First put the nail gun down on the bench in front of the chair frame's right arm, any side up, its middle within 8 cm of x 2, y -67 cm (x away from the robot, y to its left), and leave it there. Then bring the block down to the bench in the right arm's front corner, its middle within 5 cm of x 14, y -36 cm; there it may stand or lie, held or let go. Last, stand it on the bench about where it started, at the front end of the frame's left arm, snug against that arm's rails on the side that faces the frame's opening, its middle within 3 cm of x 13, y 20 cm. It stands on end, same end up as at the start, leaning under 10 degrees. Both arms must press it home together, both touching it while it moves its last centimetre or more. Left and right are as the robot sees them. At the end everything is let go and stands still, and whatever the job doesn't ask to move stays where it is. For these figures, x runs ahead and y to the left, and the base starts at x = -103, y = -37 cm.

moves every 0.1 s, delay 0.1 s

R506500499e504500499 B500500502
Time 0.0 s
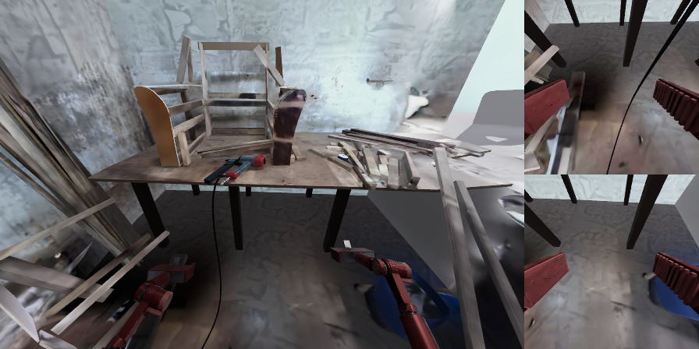C529 R602693397500566575600500500092e607656249 L402703381499566575600503499092e396658233 E500528

R519501494499503502500e513499495
R541498490500507504500e527497490
R561493485501509505500e540494485
R576485480501510506500e551489480
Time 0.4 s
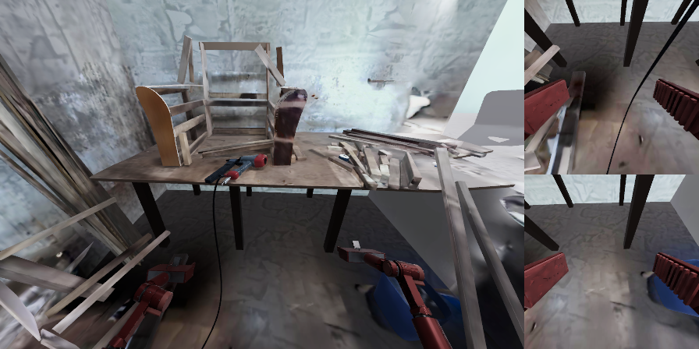C529 R615691395502565576600504493092e615655246 L402703381499566575600503499092e396658233 E500528

R584475477502511507500e559482477
R587463475503512508500e565474473
R588451473504511508500e569465471
R579439472505509508500e567457470
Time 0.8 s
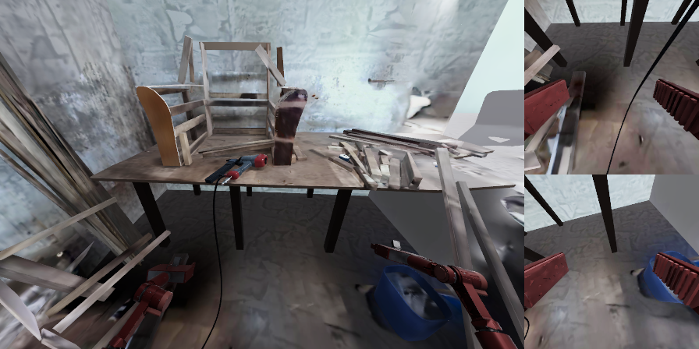C529 R651676386508562578596518477092e641646236 L402703381499566575600503499092e396658233 E500528

R569429472505508507500e566447469
R555423476504506506500e561439473
R537421479503504507500e554434476
R522423482502502506500e545432480
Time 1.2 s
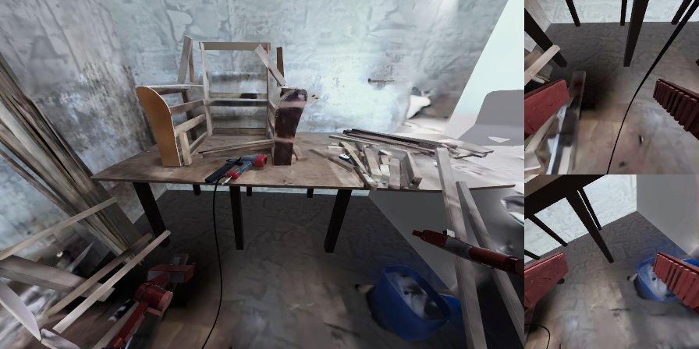C529 R678643376509555583590532469092e667623224 L402702381499566575600503499092e396658233 E500528

R507428485501500505500e536433484
R496437488500499505500e528436488
R488450490500498505500e520443491
R486462493499498504500e513454494
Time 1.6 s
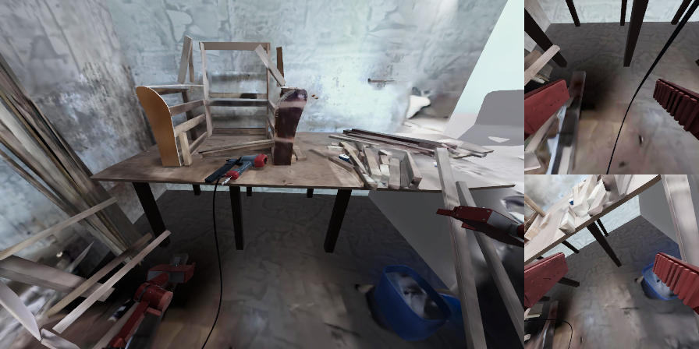C529 R679612370503553585586541471092e682596218 L402702381499566575600503499092e396658233 E500528

R488476495498499502500e509466498
R493487496e505480499
R498499498e501493500
R501504499
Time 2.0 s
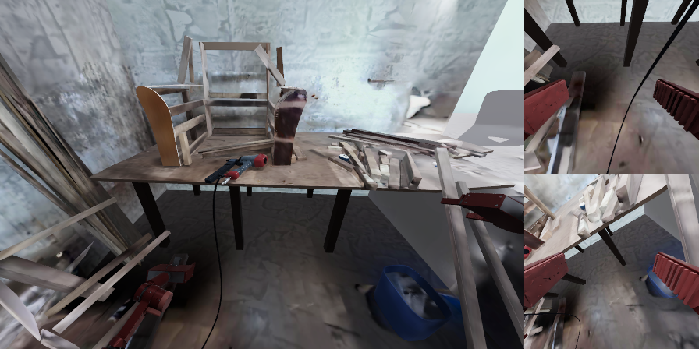C529 R674600369500553585586544473092e686582217 L402702381499566575600503499092e396658233 E500528

R502505499
R502505499
R502505498
R502505498
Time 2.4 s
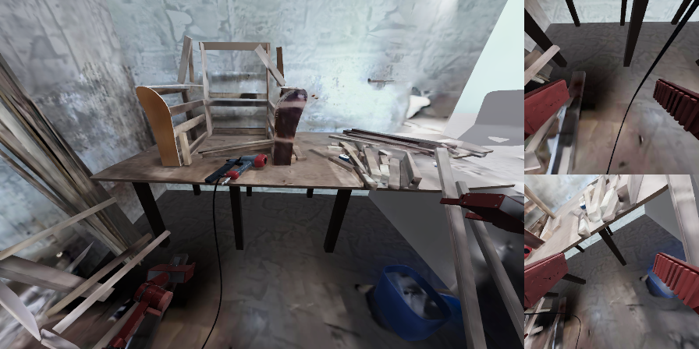C529 R673600369500553585586544473092e686582217 L402702381499566575600503499092e396658233 E500528

R501503499
R500502500
hold
hold
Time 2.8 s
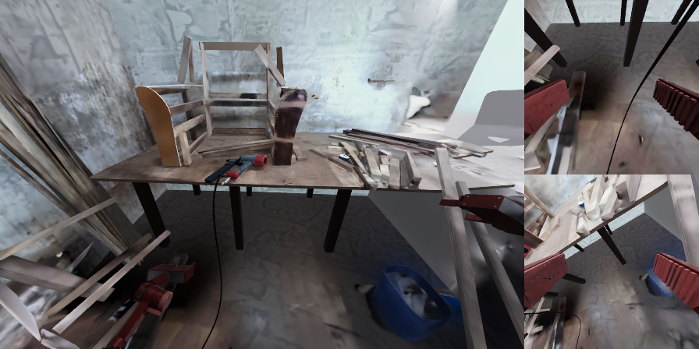C529 R673602368500554584586544472092e686583216 L402702381499566575600503499092e396658233 E500528

hold
R504500498499500500500e501495500
R512498494496503499500e503484499
R522496490492506498500e505470501
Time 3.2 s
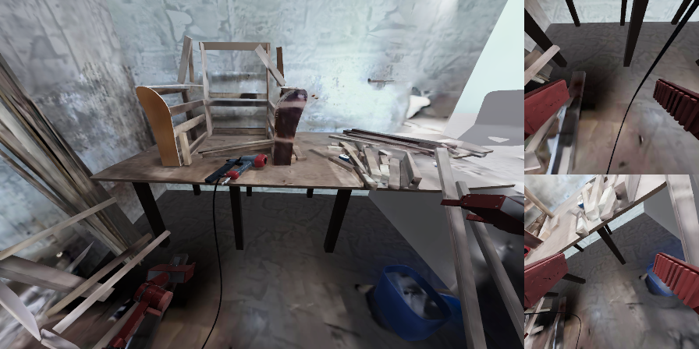C529 R675601368501555583585543471092e686580216 L402702381499566575600503499092e396658233 E500528

R530490486489508497500e505457503
R533483484486510495500e504445508
R529477486485512494500e501434515
R521471490484513493500e496429525
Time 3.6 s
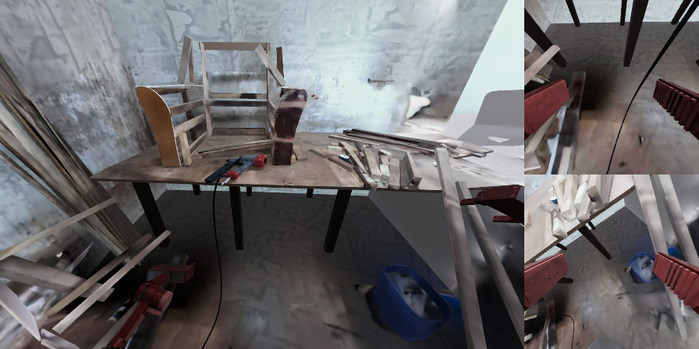C529 R687596362515569571582532452092e687561220 L402702381499566575600503499092e396658233 E500528

R508466497484513492500e489426538
R491466506484512492500e482429550
R471469514484511492500e473434564
R452478520485510492500e465445573
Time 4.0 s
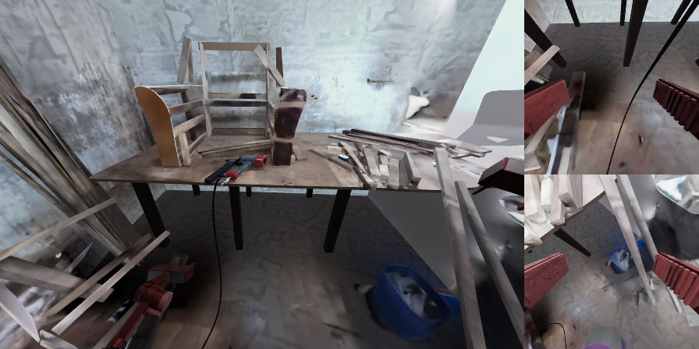C529 R688583362534581548572510432092e681532237 L402703381499566575600503499092e396658233 E500528

R435489523485509492500e457458581
R422501524485507493500e451473584
R410512521486504494500e446486584
R405524514486503495500e443499579
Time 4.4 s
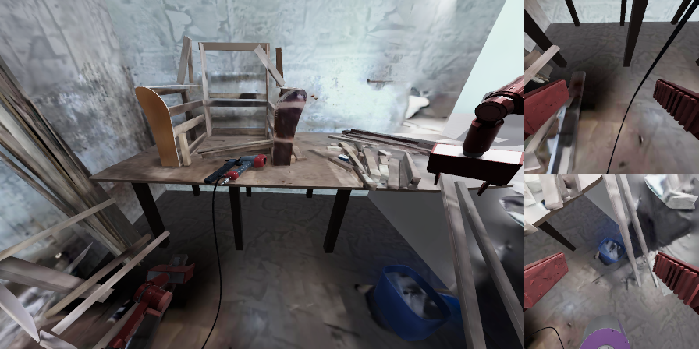C529 R659580371548584524562487423092e663516270 L401703381499566575600503499092e396658233 E500528

R409529506487503496500e444510570
R414531499488502497500e447517560
R424530493489501498500e452520548
R438526491491501498500e460520536
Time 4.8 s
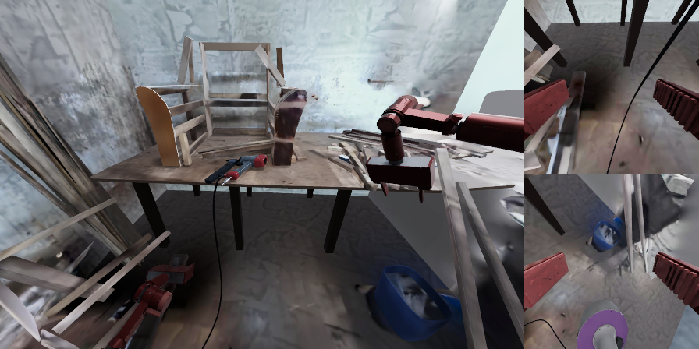C529 R622592372553585506558469424092e641520298 L401703381499566575600503499092e396658233 E500528

R454520490493500498500e470517525
R473512493496500499500e483510513
R490505498e494503504
hold
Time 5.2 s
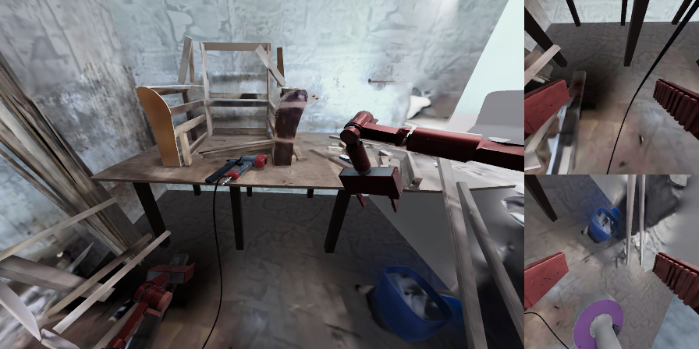C529 R605599368554584498557462427092e630526308 L401703381499566575600503499092e396658233 E500528

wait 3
B505502502
B509504505
B514506507
B517508508
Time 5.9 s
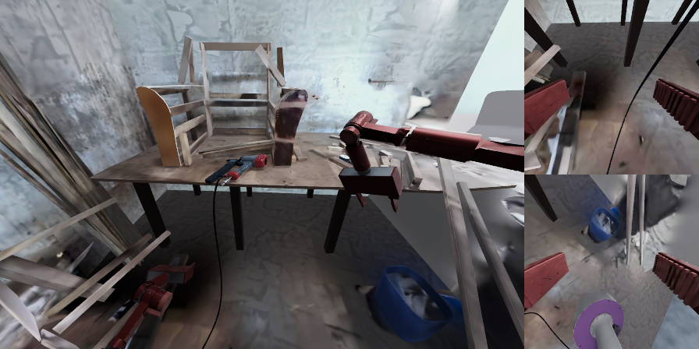C528 R606600368554584498557462427092e630527308 L402703381499566575600503499092e397659232 E500528

B519508509
B519509509
B519508510
B519509510
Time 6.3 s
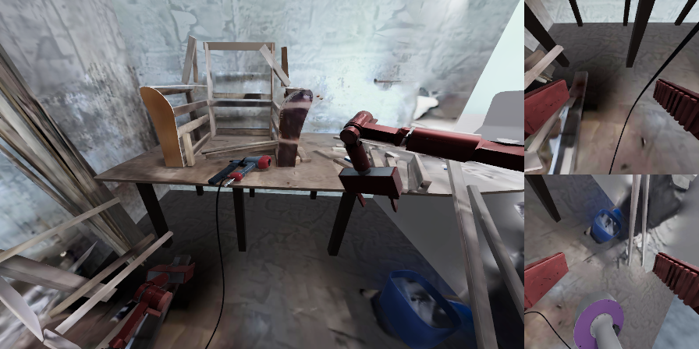C529 R605600372554584498557462427092e630526312 L402703384499566575600503499092e397659235 E500528

B519509510
B519509510
B519509510
B519508510
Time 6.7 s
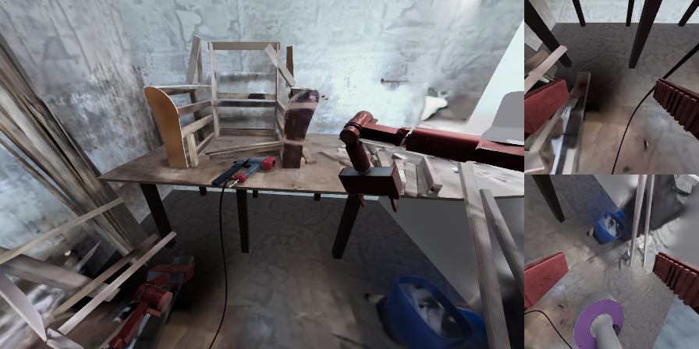C529 R605599370554584498557462427092e629525310 L401702383499566575600503499092e396658234 E500528

B519508510
B519508509
B519509509
B519509510
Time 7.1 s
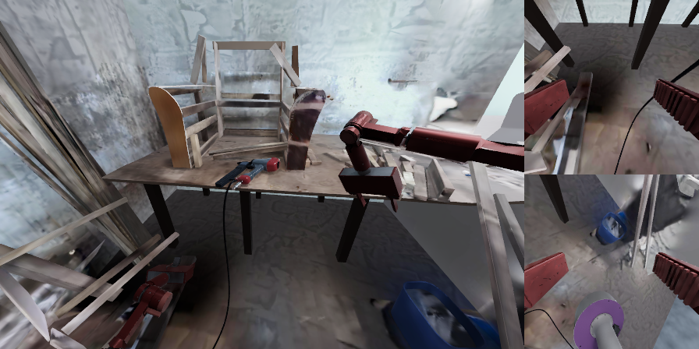C528 R602599369554584498556462427092e625525309 L398702384499566575600503498092e391658235 E500528

B519509510
B519509510
B519508510
B519508509
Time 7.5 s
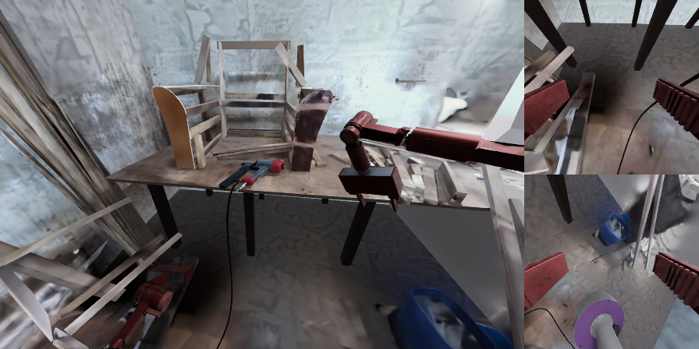C528 R604599369554584498557462427092e629526309 L400702381499566575600503499092e396658232 E500528

B519508509
B519509510
B519509510
B519509510
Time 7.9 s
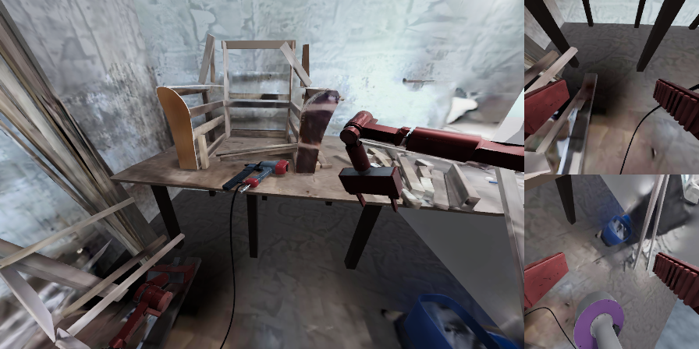C528 R608600366554584498557462427092e633527306 L404704379499566575600503499092e399659230 E500528

B519508510
B519508509
B519508510
B519509510
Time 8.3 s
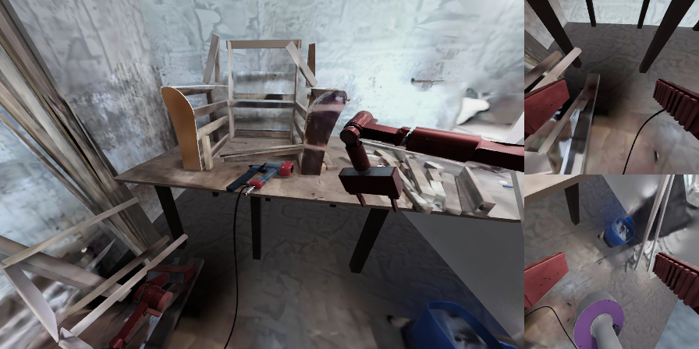C528 R605596371554584498557462427092e629523311 L401700384499566575600503499092e396656235 E500528

B519509510
B519509510
B519508510
B519508509
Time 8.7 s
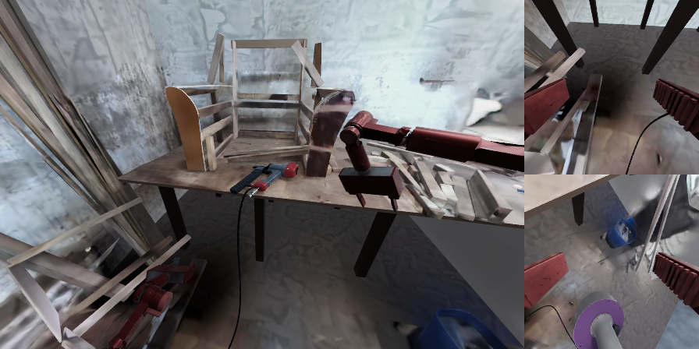C529 R602601369554584498557462427092e627528308 L399704382499566575600503499092e393660233 E500528

B519508509
B519508509
B519509510
B520509510
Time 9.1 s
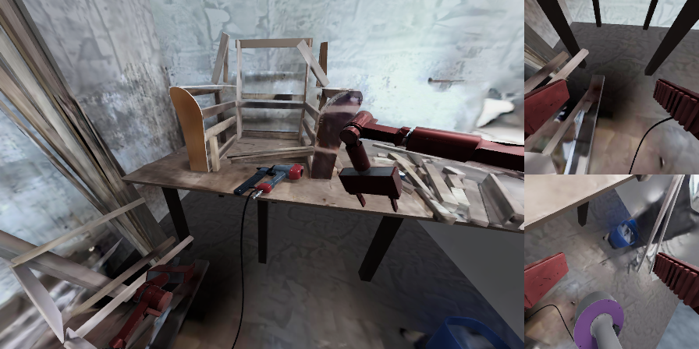C528 R607604370554584499557462428092e632530310 L403707381498566575600503500092e399663232 E500528

B520509510
B520508510
B519508510
B519508510
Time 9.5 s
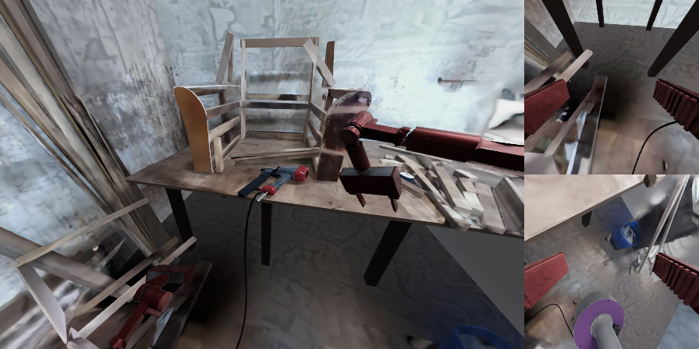C528 R607599366554584498557462427092e632525306 L404702379499566575600503499092e398658230 E500528

B519508510
B519509510
B519509509
B519509509
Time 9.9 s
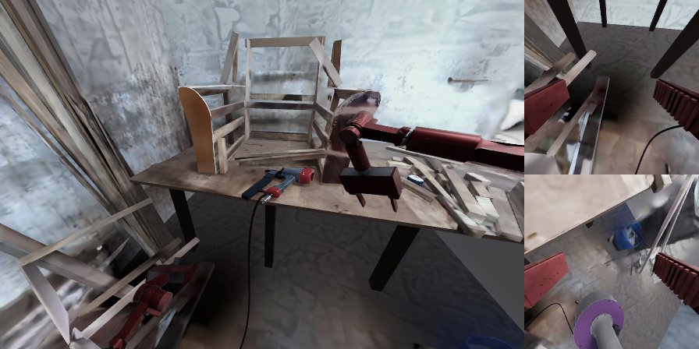C529 R605599370554584498556462427092e629526309 L401703384499566575600503498092e395658235 E500528

B519508509
B519508510
B519508510
B519508510
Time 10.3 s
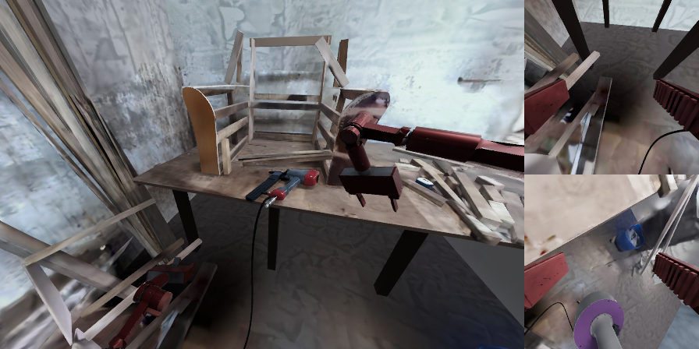C528 R606595365554584497555462426092e629522305 L403699382500566575600503497092e394655234 E500528

B519508510
B519508510
B520508510
B520509510
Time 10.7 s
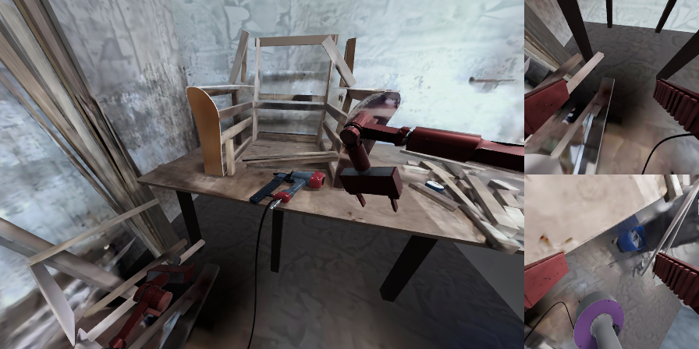C528 R604597370554584498557462427092e628523310 L400700383499566575600503499092e395656235 E500528

B520509509
B519509509
B519508510
B519508510
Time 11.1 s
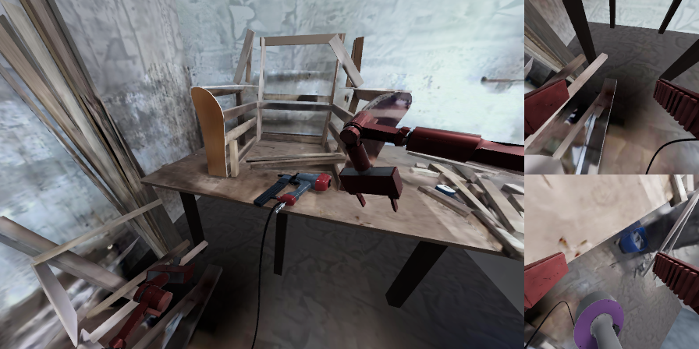C529 R605598370554584498557462427092e630525309 L402702382499566575600503499092e396658234 E500528

B519508510
B519508509
B519508509
B519508510
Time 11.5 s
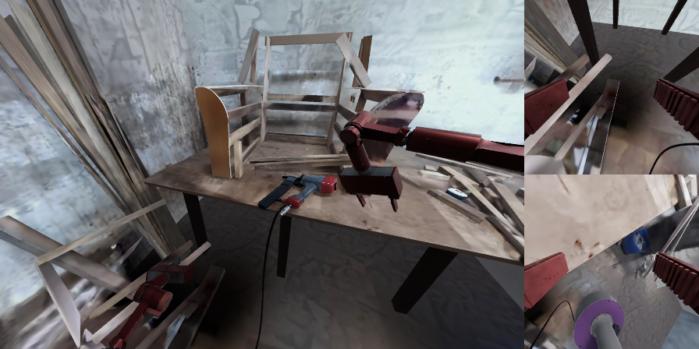C528 R605598369554584498556462426092e629524309 L402701384500566575600503498092e395657235 E500528

B519508510
B519508510
B519508510
B520508509
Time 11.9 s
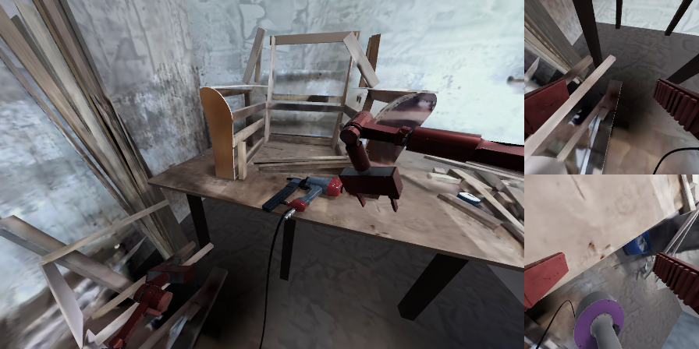C528 R605597368554584497555462426092e628524307 L401701384500566575600503497092e393656235 E500528

B520508510
B520508510
B519508510
B519509510
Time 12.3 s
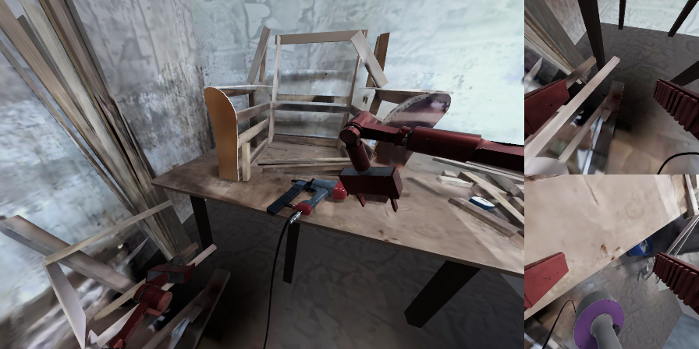C528 R602598366554584498556462426092e626525306 L398702381500566575600503498092e391657232 E500528

B519509509
B519508509
B519508510
B519508510
